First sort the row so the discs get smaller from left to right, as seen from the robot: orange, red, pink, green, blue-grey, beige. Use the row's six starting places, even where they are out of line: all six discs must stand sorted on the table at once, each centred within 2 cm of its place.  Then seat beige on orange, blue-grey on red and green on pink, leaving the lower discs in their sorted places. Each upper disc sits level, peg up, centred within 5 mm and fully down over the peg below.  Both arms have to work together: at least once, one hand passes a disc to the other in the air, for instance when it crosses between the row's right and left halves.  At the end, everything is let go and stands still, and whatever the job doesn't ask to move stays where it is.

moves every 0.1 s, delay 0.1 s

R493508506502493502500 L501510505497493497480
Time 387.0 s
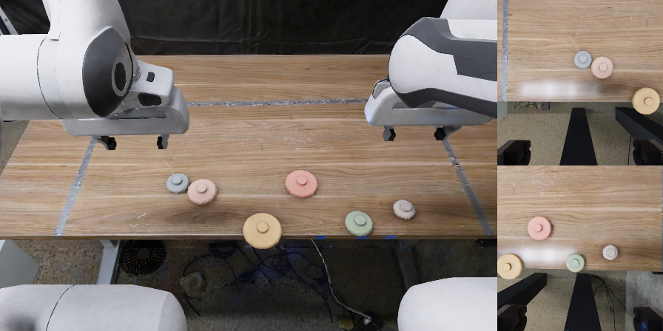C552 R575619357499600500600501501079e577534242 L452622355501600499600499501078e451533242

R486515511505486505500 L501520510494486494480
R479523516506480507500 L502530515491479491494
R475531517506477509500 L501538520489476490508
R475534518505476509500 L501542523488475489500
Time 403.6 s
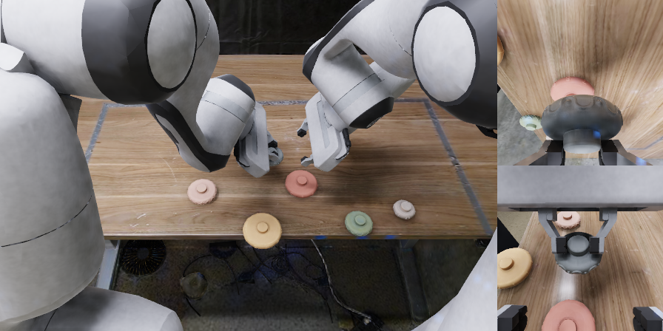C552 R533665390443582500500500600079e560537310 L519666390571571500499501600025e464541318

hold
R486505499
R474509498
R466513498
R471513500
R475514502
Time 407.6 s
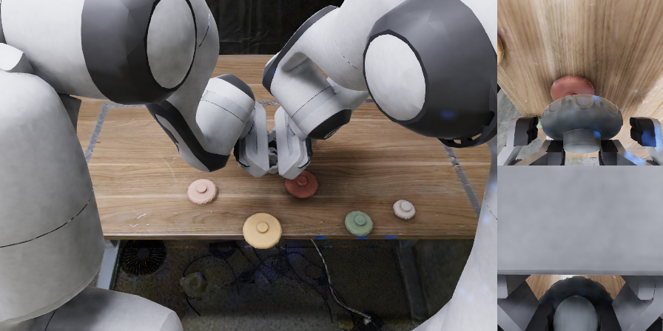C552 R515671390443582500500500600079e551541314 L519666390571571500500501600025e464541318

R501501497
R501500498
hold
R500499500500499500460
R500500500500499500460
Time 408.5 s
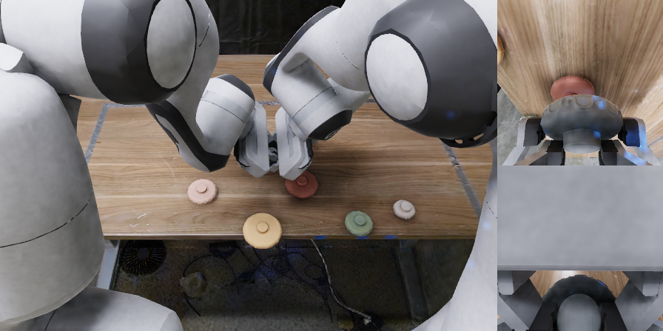C552 R515671390443582500500500600062e551541314 L519666390571571500500501600025e464541318

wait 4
L500500501500500500514
L500500501500500500507
L500500501500500500507
hold
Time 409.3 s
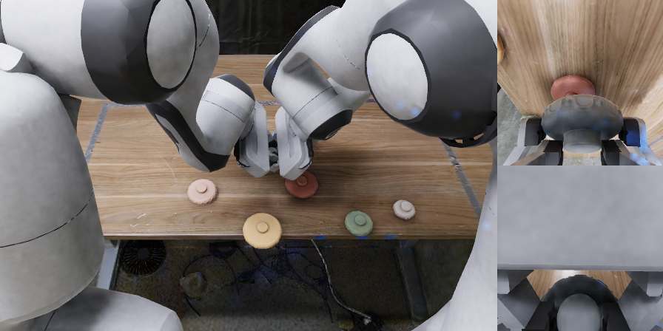C552 R515671390443582500499499600062e552541314 L519666390571570500500501600028e464541318

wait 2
R504500500 L495496501
R509500500 L491492501
R522500500 L485486501
R534500501 L480481501
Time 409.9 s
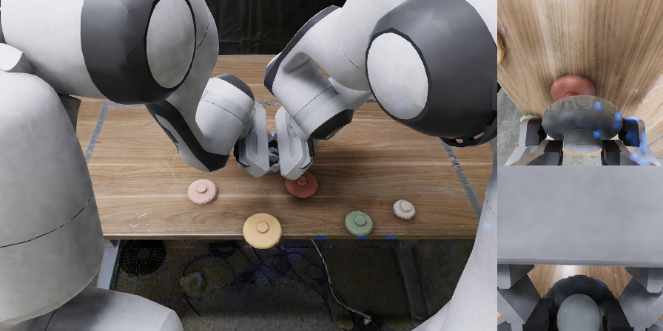C552 R516671390443582499498500600062e552541314 L519666390571570500499501600029e464541318

R545500498 L479485491500500506528
R551499496 L480492480499501512528
R551498494 L483499470498501516515
R550498493 L489506464498500519500
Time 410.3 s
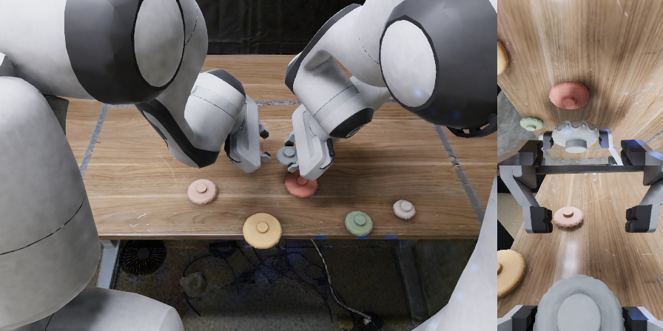C552 R530672389443582499498500600062e557540315 L512664390567574501499499600059e463539315

R548497493 L496509461498500520500
R547498493 L500511460498500520500
R547498493 L502512460498500520500
R548498493 L501512462499500519500
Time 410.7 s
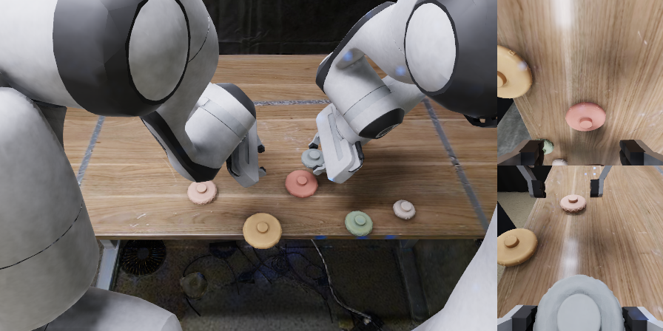C552 R545672387443582499498500600062e562539315 L511669381553585500500500600058e465537311

R547498494 L500512464499499519500
R548498494 L500511464499499519500
R548498495 L500511464499499519500
R547498495 L500510465500499518500
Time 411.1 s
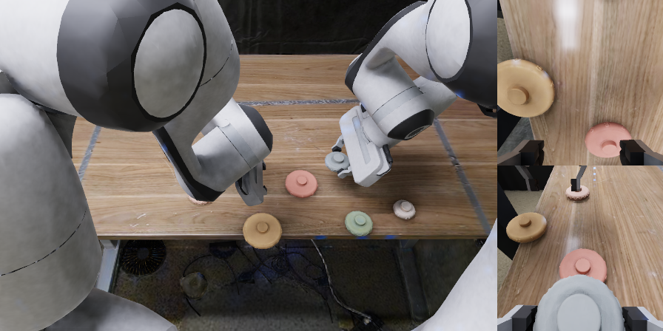C552 R559673385443582498498501600062e567538315 L511674371537593499500501600058e469537309

R548498495 L500511465501499518500
R548499495 L499511466501499518500
R547499496 L498512467501499518500
R548499496 L498513467501499518500
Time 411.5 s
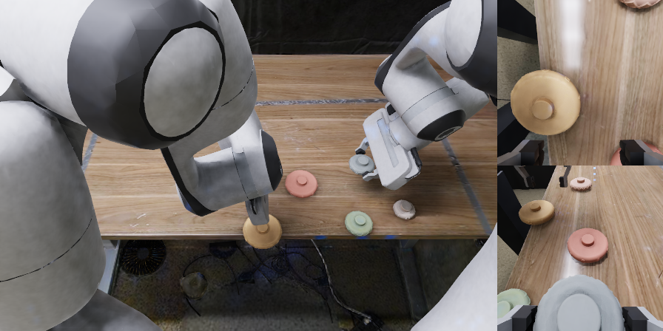C552 R573672383443582498498500600062e572538316 L511679362520598498501502600058e473537306

R549500497 L499513467501498518500
R548501498 L500514468502498518500
R549502499 L501510477502499512500
R550503501 L501507487502499507500
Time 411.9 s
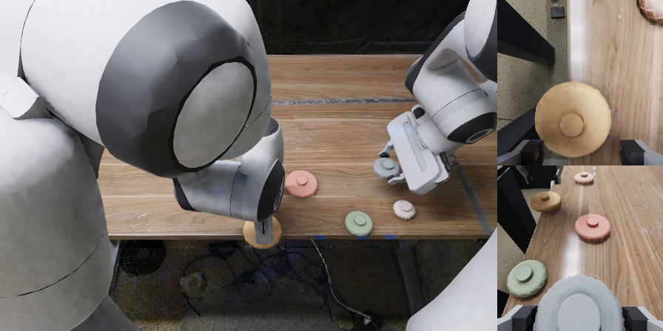C552 R586672380442581499498500600062e576538316 L511682354505600498500502600058e478537303

R548504503 L500504495502499504500
R537506505 L497503500502499503500
R533508506 L497502501502499502500
R529510507 L499502499
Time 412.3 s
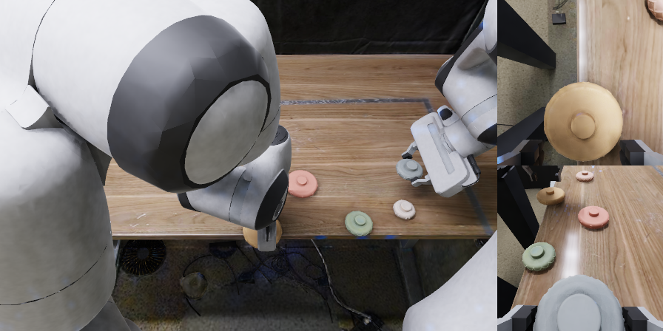C552 R597670378441581501500499600062e580538316 L511683352501600498500502600058e480537301

R527511507 L501502498
R526511507 L502502498
R524511506 L501502498
R522510506
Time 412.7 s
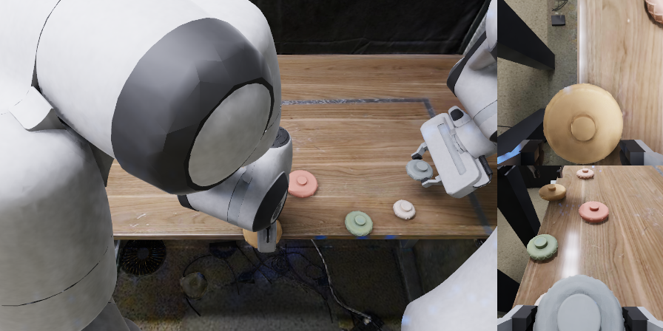C552 R604671377441581501499499600062e582539317 L511683351500600500500500600058e481537301

R520510506
R519509507
R518509507
R518509507
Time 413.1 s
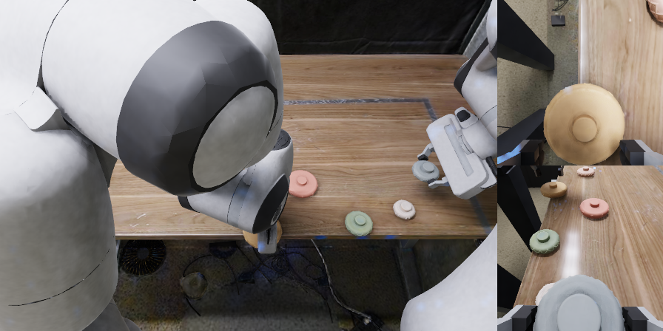C552 R607671377441581501499499600062e583540318 L511684351500600500499500600058e481537301

R515509507
R513509507
R511509507
R510509507
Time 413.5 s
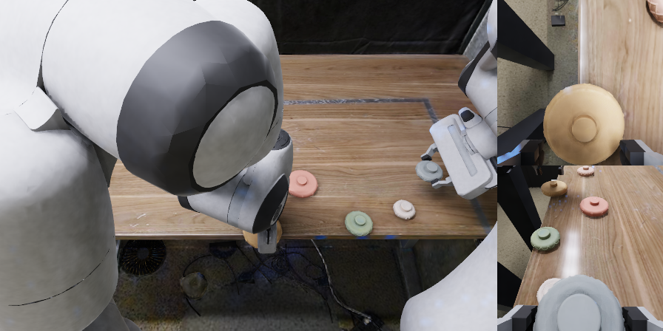C552 R609671377441581501499499600062e583540319 L511684351500600500499500600058e481537301

R508508506
R505507504
R502505503
R499502502
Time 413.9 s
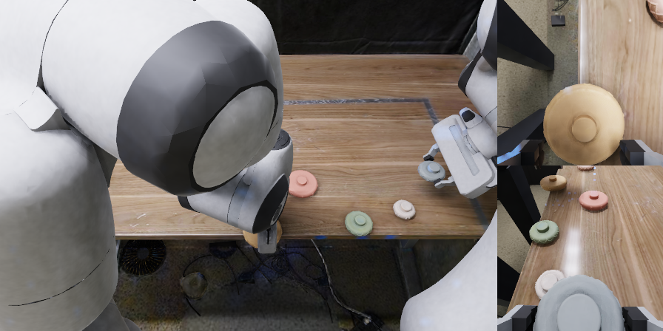C552 R611673378443582499499500600062e583542322 L511684351500600500499500600058e481537301

R498499501
R497497501
R497496500
R498497500
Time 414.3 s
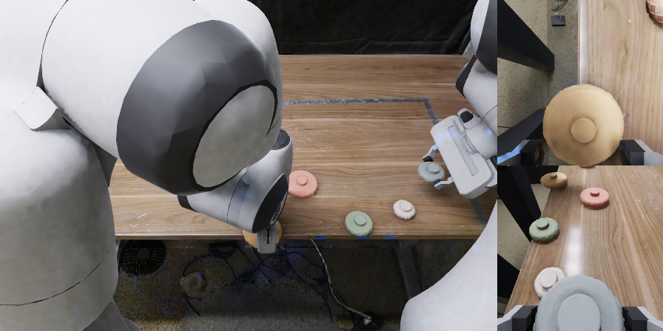C552 R611674378443582498498501600062e582543323 L510684351500600500499500600058e481537301

R498497500
R498497500
R498497499
R498497499
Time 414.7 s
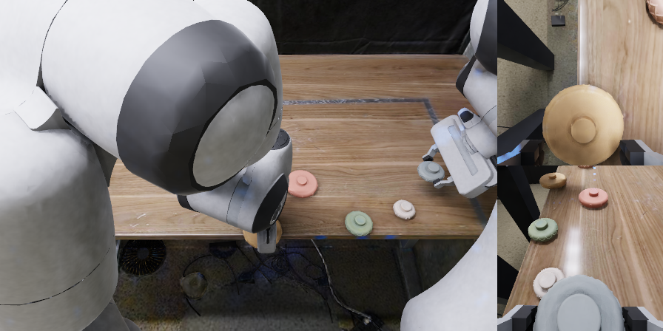C552 R611674379443582499499500600062e582543323 L510684351500600500499500600058e481537301

R498497499
R498497498
R498497498
R498497498
R499498498
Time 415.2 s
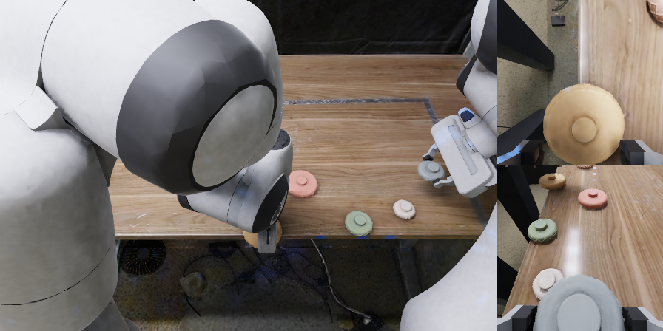C552 R611673379443582499499500600062e582543323 L511684351500600500499500600058e481537301

hold
hold
hold
R501501500
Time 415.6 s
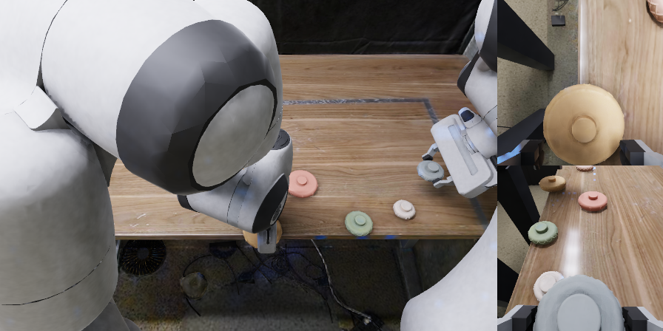C552 R610673378442582500499500600062e583542322 L511684351500600500499500600058e481537301

R502501500
R502501500 L500506501
R502501500 L500512501
R502501500 L499516501
R502501500 L498517501
R502501500 L498520501
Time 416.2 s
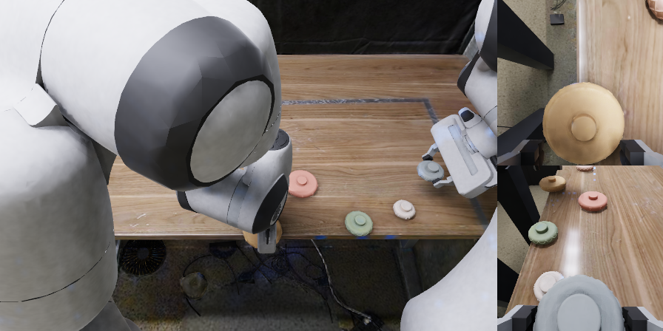C552 R610673378442582500499500600062e583542322 L511684351501600500501500600058e481538302

R501501500 L498521501
L499521502
L500520502
L500519503
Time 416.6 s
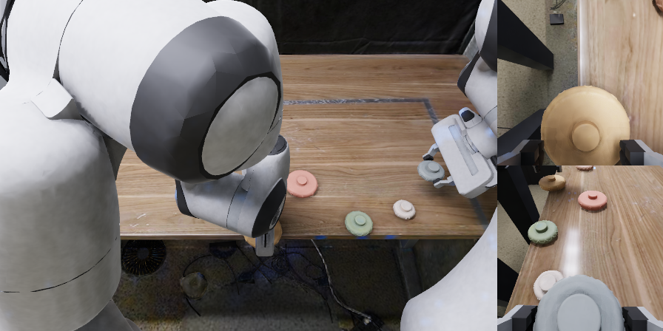C552 R611673378443582500499500600062e583542322 L510687351501600500501500600058e482539305

L501520504
L501518504
L501516504
L501514503
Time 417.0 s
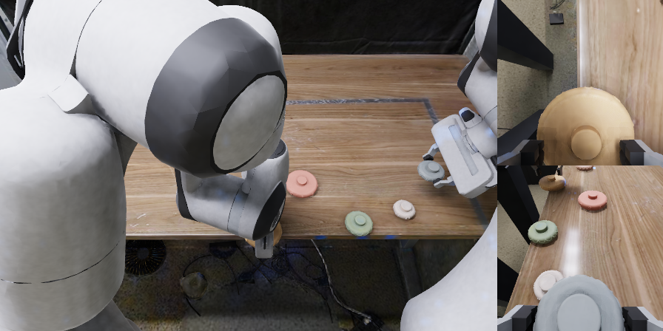C552 R611673378443582500499500600062e583542322 L510689351501600500501500600058e483541307

L501512503
L501511502
L501510502
L501507502
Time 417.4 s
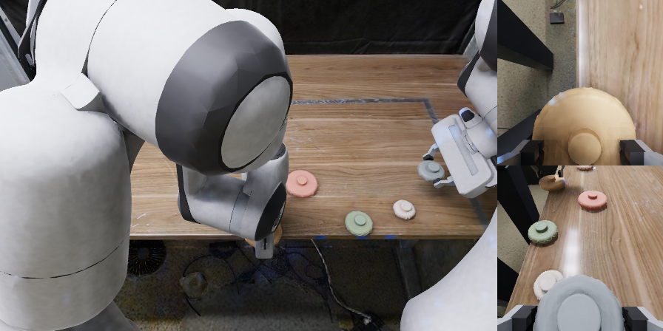C552 R611673378443582500499500600062e583542322 L510691351500600500500500600058e485542308

L501504501
hold
hold
hold
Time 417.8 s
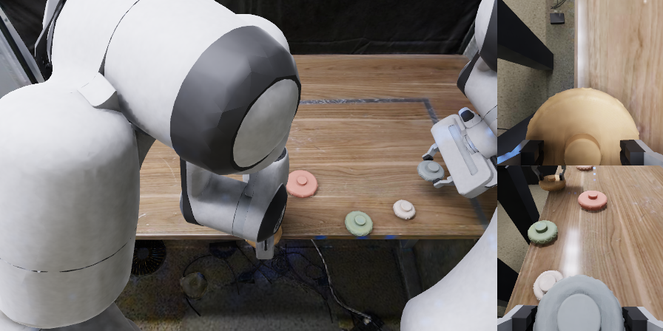C552 R610673378443582500499500600062e583542322 L510693352500600500499500600058e486543309

L501498500
L501498500
L501498500500500500460
L501498500500500500460
L500498499500500500460
L499498498500500500474
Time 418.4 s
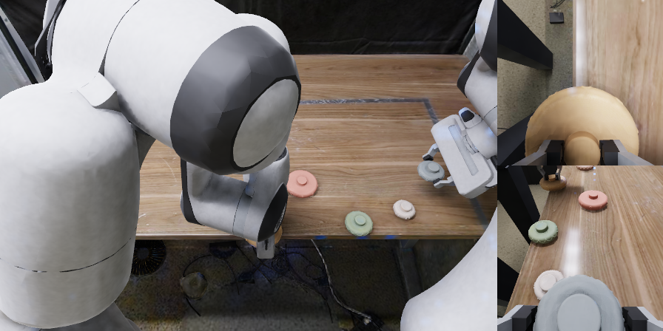C552 R611673378443582500499500600062e583542322 L510692352500600500499500600027e486543309

L499498498500500500474
L499498498500500500474
L499488498
L499478498
L492463502
L486449506
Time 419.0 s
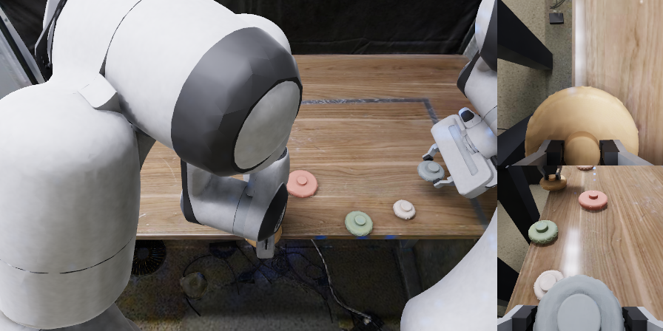C552 R611673378443582500499500600062e583542322 L510692353500600500499500600027e485542308

L474452511
L464461513
L458474512
L454485514
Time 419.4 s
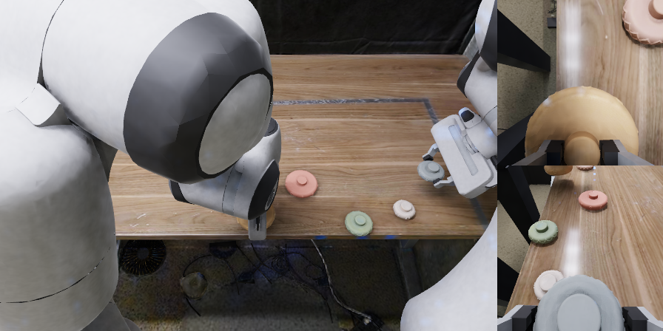C552 R611673378443582500499500600062e583542322 L504682359500600501499499600027e479537303

L453491516
L454492518
L455492519
L456493521
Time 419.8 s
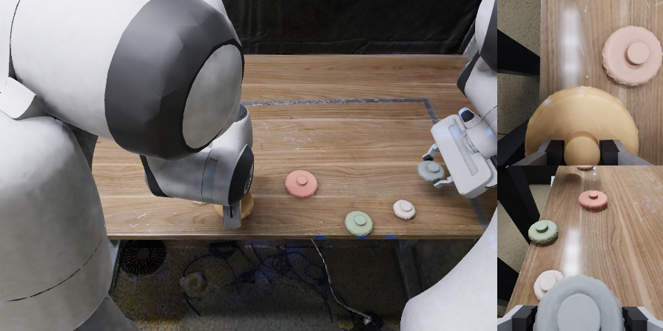C552 R611673378443582500499500600062e583542322 L490681366500600501499499600027e473536305

L459493522
L459493524
L459494525
L459496525
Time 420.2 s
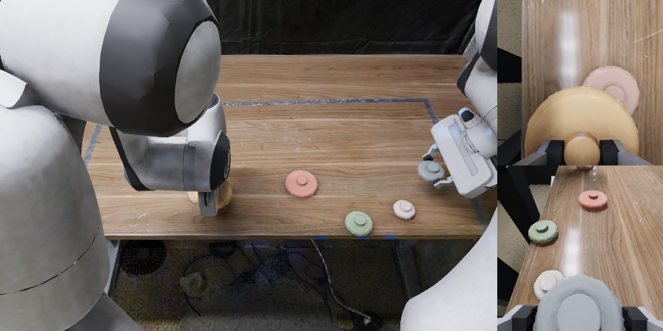C552 R611673378443582500499500600062e583542322 L477679373500600501499499600027e469536308

L458498526
L458500526
L459501526
L458503526
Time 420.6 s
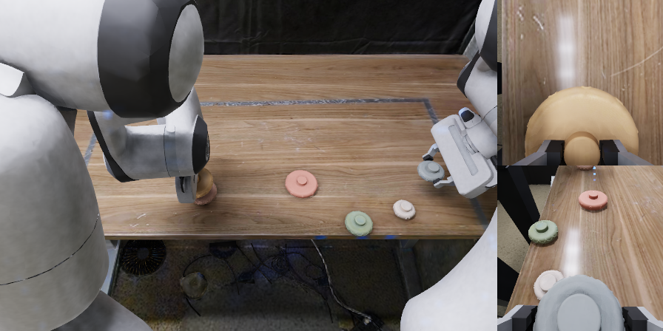C552 R611673378443582500499500600062e583542322 L467679379500600501500499600027e466537311

L458505527
L459507526
L469516520
L480522514
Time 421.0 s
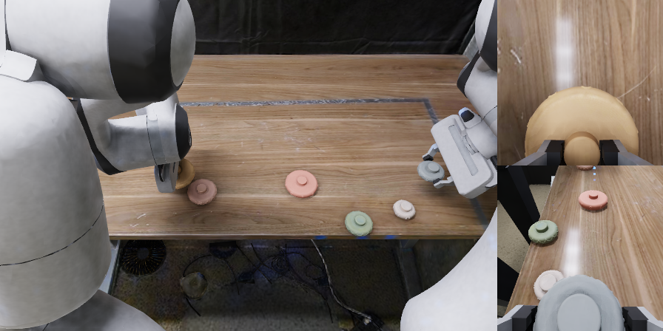C552 R611673378443582500499500600062e583542322 L455680387500600501500499600027e463540316

L490525509
L497522506
L500519505
L501514504
